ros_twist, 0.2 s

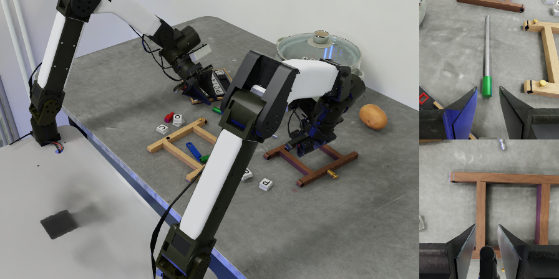R 438 -196 51, 6 32 -95, 100 -8 4, 26. L 420 139 38, 20 -77 -61, -97 -25 0, 27. Camera -263 -715 736, 49 62 -61, 78 -62 0

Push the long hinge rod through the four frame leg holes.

right_twist: {linear: {x: 0.003, y: 0.000, z: 0.004}, angular: {x: 0.01, y: -0.02, z: 0.01}}
right_gripper: {position: 0.026}
left_twist: {linear: {x: 0.004, y: 0.001, z: 0.002}, angular: {x: 0.00, y: 0.00, z: 0.00}}
left_gripper: {position: 0.026}
